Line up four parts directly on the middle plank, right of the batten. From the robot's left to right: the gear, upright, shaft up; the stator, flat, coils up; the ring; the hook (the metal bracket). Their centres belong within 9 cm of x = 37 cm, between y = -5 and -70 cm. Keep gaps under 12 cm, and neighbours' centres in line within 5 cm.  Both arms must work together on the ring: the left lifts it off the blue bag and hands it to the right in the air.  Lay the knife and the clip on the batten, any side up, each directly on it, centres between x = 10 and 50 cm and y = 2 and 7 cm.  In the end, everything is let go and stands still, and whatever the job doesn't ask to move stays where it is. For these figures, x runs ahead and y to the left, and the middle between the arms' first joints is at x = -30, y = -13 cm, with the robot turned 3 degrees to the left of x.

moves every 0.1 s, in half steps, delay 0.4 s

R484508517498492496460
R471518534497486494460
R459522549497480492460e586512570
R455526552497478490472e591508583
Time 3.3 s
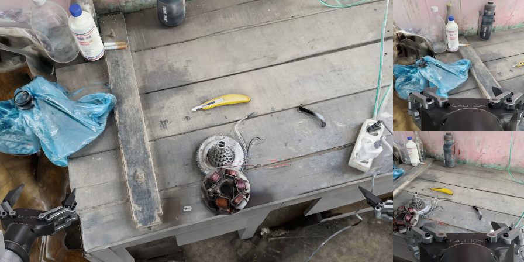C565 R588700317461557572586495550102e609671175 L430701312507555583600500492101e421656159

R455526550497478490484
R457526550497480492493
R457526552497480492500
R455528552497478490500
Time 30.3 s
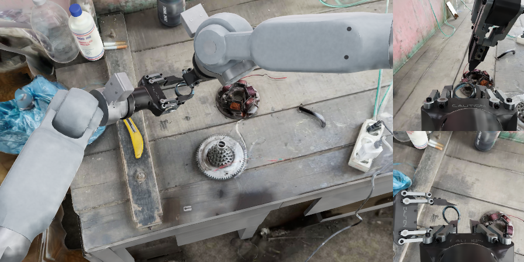C565 R500711375487593534587494549022e587600320 L497718377570550550549517415043e420666254

hold
R492516501
R484530503
R490526501
R494522503
R493522507
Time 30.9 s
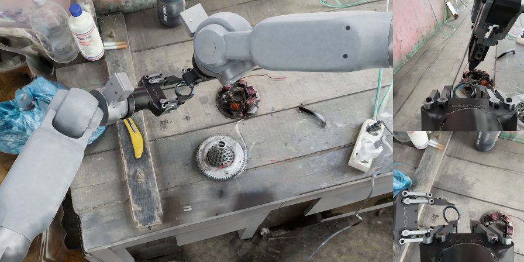C565 R500711375487593534587494549022e586599320 L497718377570550550549517415043e420666254

R494526503
R498516504
R497512506
R497512506
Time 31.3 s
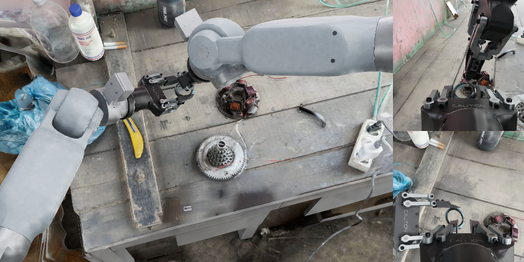C565 R497715376487593534587494549022e583602321 L497718377570550550549517415043e420666254

R500514504
R502514504
R500514504
R500514504
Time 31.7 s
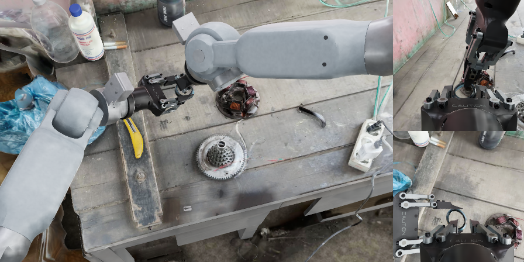C565 R496718376487593534587494549022e581604321 L497718377570550550549517415043e420666254

R500510502
R502506500500500500478
R500502500502500500478
R502502500500500500486
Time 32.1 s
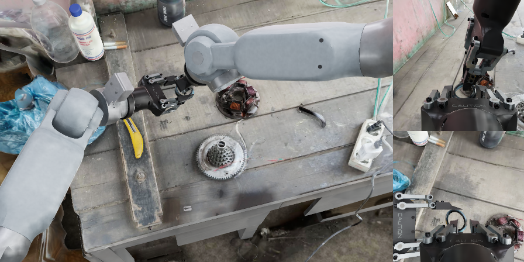C565 R496720377487593534587494549022e580605321 L497718377570550550549517415043e420666254

R498500498500498500495
R498500498500498500495
R498502496500500500495
R498502496
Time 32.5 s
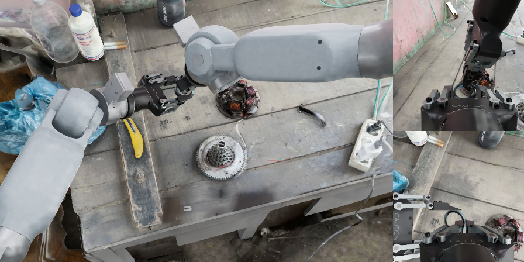C565 R497721378487593535587494549006e580606321 L497718377570550550549517415043e420666254

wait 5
L500500500500500498518
L500500500500500498518
L500500500500500500516
L496504500500500502506
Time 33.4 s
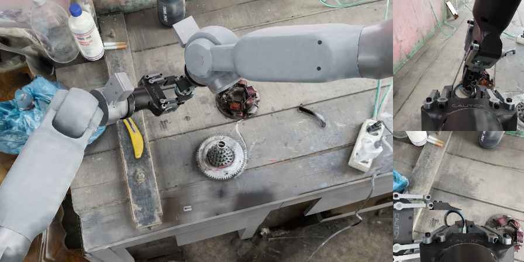C565 R497721378487593535587494549006e580606321 L497718377570550550549517415043e420666254

R502498504 L496504500
R502498504 L498504500
R502498504 L498502500
R502498504 L496502500
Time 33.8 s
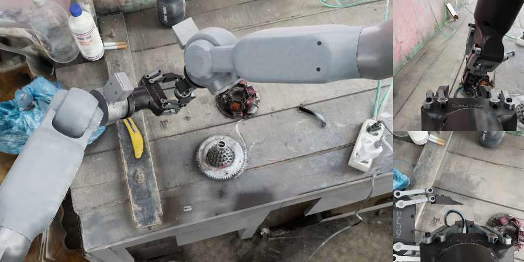C565 R496722377487593534587494549006e580606321 L497717377571549550549517414060e420666254

R525504510498506500495 L496504500
R549508516498510500495 L496504500
R566514522498516500495 L496504502
R569518518496516500495 L496504500
R571518514496516500495 L496504500
R573518517496518502495e549518494 L488498495498498502500
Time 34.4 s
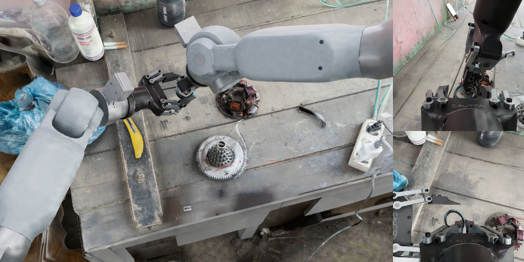C565 R499722378487593534588495547006e581606321 L497717377571549550549517414061e420666254

R573518517496518502495e547522494 L481494490496494504500
R571520516496518500495 L477488488496494504500
R545512512498510500495 L487492491
R547510514498510500495 L487494485496496504486
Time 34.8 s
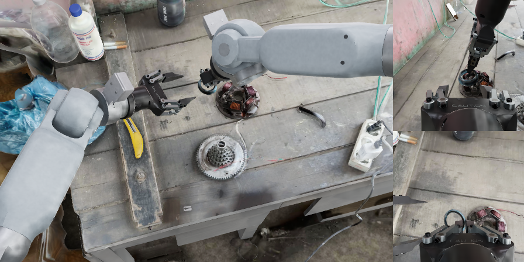C565 R513724383491594534593496537006e589607321 L497717377571550550549516414061e420666253

R559514517496514500495 L484494476491492505486
R574518521496518500495 L484490474491490505490
R549514512498512500495e527516494 L491494483496494504500
R549514512498512500495e527520492 L498496478493496505500
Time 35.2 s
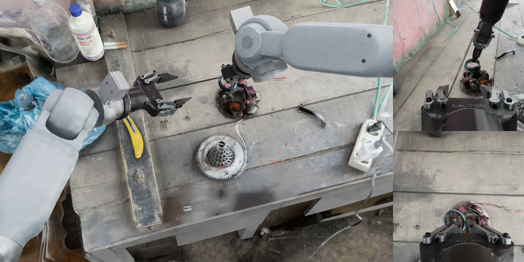C565 R524727386493594532596497527006e596610320 L494715375568552551551515416059e417665251

R557514515496514502495 L499500470489492507500
R576516523496518500495 L501496466491490507500
R549510514498512500495 L502498476496494504500
R545512512498512500495 L512504475494494503500
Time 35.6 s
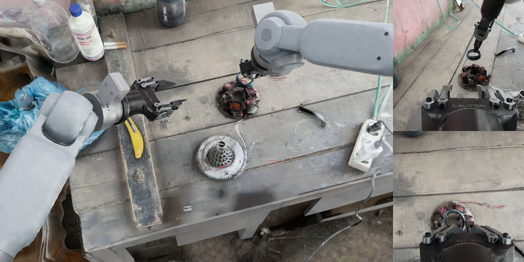C565 R535729390496595531598498519006e601612319 L492714372565556552555512417047e415664248

R557516513496516502495 L517512467489490505500
R576518521496518502495e531526489 L530512459489492505500
R551512515498512500495e523522492 L518506474496496504500e490488499
R547516512498512500495 L520506476496496504500e490484501
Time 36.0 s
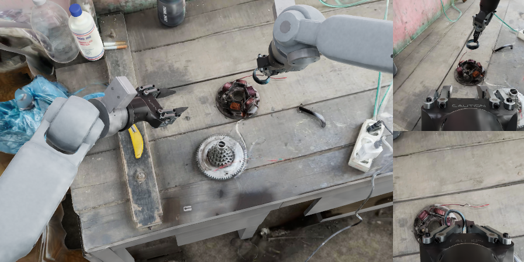C565 R546731393499595530600498510006e606614317 L493713366560562551559510420047e413663244

R553520515496514502495 L517514469493492507500
R572524521496518500495 L530516459491492507500
R549516514498512500495 L523510472494496503500e480458518
R537528509498514500495e504532496 L516510473493496505500e480448526
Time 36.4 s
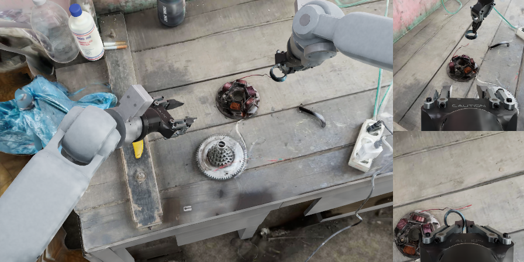C565 R557734396501596528600499500006e610617316 L498715360555566550563506423047e412664243

R541546510496518502495e496546498 L519520468491492507500
R549556508494520499495 L530522459491494509500
R530532507498512500495 L518512478495496506500e493462528
R510524503500508500495 L518512482493496505500
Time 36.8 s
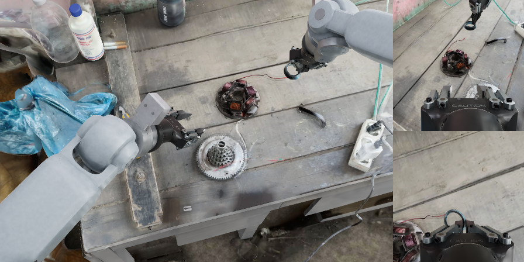C565 R567737399503597526600500491006e611620315 L502717354551571550567504426047e410659245

R504526502498510502495 L516520479491492507500
R504532498496510500495e490536497 L526518476491494505500
R506524501498506500495e494534495 L518514484496496504500
R502518498 L511514491496496504500
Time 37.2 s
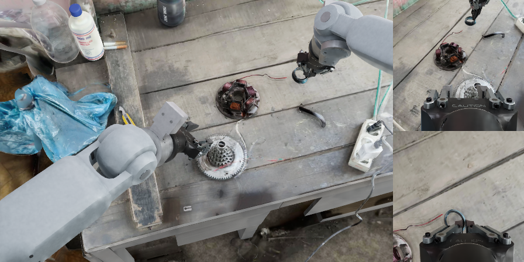C565 R575745401505597523598500479006e610627315 L506721348544576548572503430047e408651251

R502512498 L509516493493494505500e509480529
R498508500 L506512499495496506500e509474533
R500508498 L502510502498496504500
R500508498 L500512500496496504500
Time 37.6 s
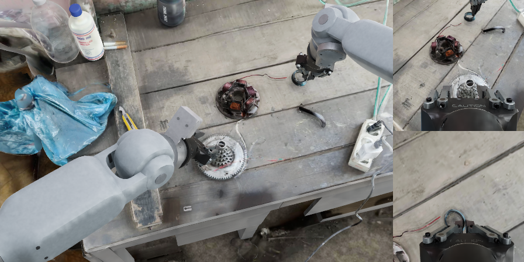C565 R575750402506598521597500474006e608632314 L510724345540579546575501433047e410648256

R500508498 L504512500496496504500e510478525
R500508500 L504510502496496504500e509468531
R500506500e502514496 L498510502
R500504498500500498514e504512496 L496508502
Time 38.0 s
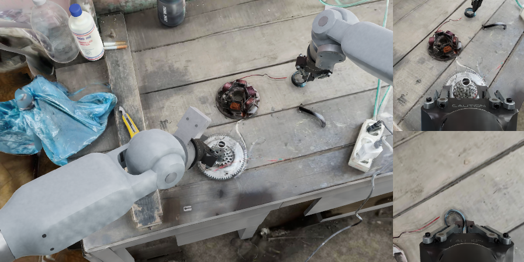C565 R575751402505598521597500474006e607633314 L512726344537582544577501436047e412645261

R500504496500502500514 L494504503e501490506
R502504496500500500512 L496502504e501490506
R502504496500500500505 L496502504
R500504496 L496502504
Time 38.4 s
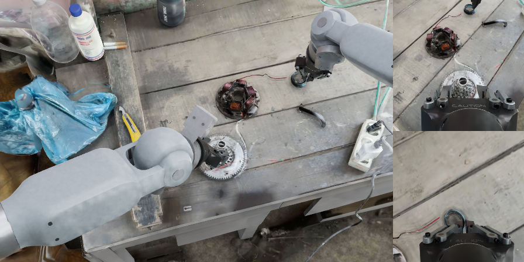C565 R575752402505597522597500474007e607635314 L514727343535583543578500437047e413642265

R500502496 L496502504
R500502496 L496502504
L496502504
L496502504
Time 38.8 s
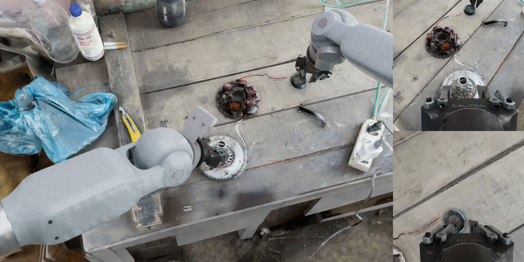C565 R575752402506597522597500474019e608635314 L514728343535584543578500437047e413641265

L496500502
hold
hold
hold
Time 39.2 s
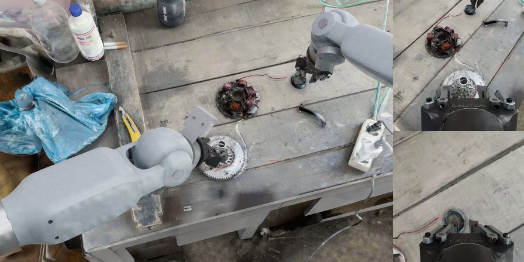C565 R575752402505597522597501474019e608635314 L514728343534584543578500437047e414641266

R498482496500486500500 L505518511
R497464492502472500500 L512536519
R497452492504464502500 L516544518
R493454483502462502500 L513540515e525484534
R496460476502462500508 L507522509500498500460e517466534
R497466472502462502508 L498508504500498502460
R504476460502462502506e540448484 L498504500500500500463
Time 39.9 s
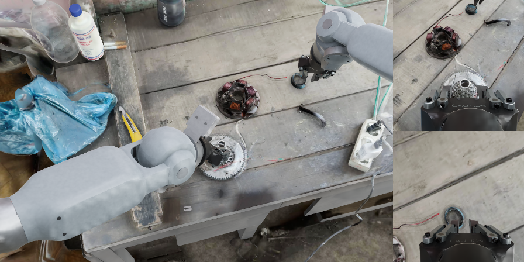C565 R576748401503597523599500487019e613632313 L515732346534583543578501437047e416642268

R510482455502464502500e538446483 L498502502500500500480e505472516
R515484447502464500500 L498502500500500500480e508464521
R515486445502464500500 L498502500500500502479
R511490443502464502500 L498486500
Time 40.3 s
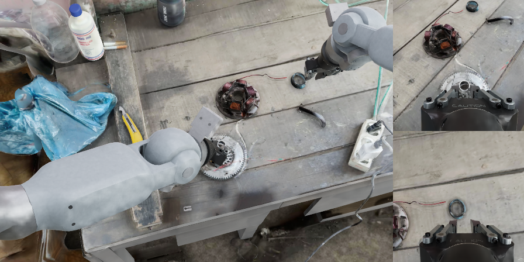C565 R576741396495597525599501514026e622624309 L517735347534583543578500438021e419638272

R509492443502464502500e528458476 L498470500
R508496457500468500500e513458489 L500452502e495452508
R507496470500474500500 L507442511e499444512
R504498482502482502500 L512442517506502497490
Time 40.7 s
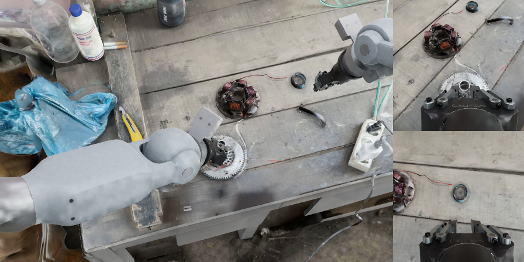C565 R579738387489596525593501537027e630617305 L517735348534583543578500438021e420634275

R505502484500486500500e494474501 L511456509
R501500490500492500500e485470511 L510468505
R501500492502484500500 L509474511e509464513
R501504488502478500500 L509476515e513460515
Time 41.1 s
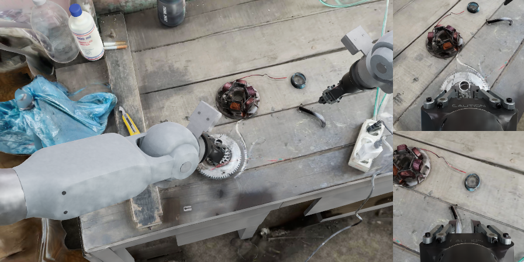C565 R580737379483596523582501557027e634610301 L515730346533585542579500438021e419627275

R503506486500480500500 L509482511
R501502494500488500500 L509486507
R502504500500488500500e483484512 L511484507
R500508502502482500500e478484516 L511484509e511476511
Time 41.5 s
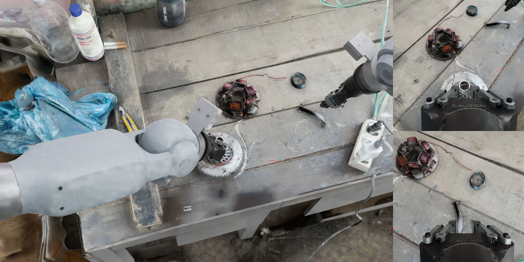C565 R581738376480595522575501567027e633606302 L515727346533585542578500438021e419623276

R504508502502480498500 L511484509e513470513
R504510500502484500500 L511482511
R502504502500492500500 L509484511
R504504498 L509484509
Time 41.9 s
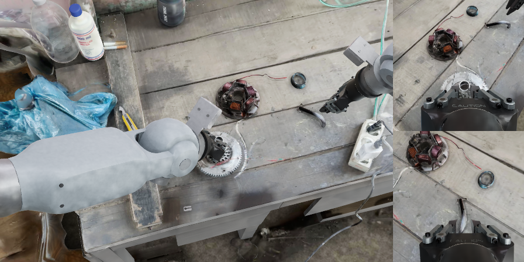C565 R580740374477595519566501575027e632605303 L515727346533585542578500438021e420620277

L509484511
L509482511
L509482511
L509482511
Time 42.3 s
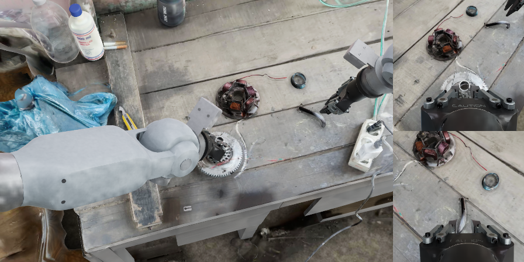C565 R581741374475595518559500581027e630605304 L515727346533585542578500438021e421617279

L509484511
L509484513
L507486511
L507486509
L507486509
L507488509
L507488509
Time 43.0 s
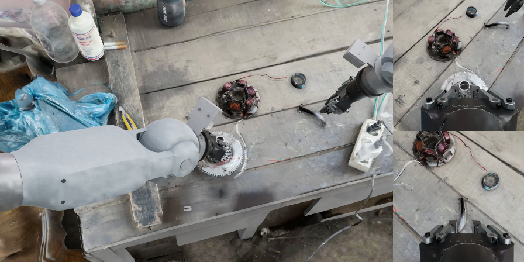C565 R581741374475595518559500581027e629605304 L515726346533584542578500438021e421617279

L507488509
L507488509
L507488509
L505490509
L504494504
L502496502
L502496502
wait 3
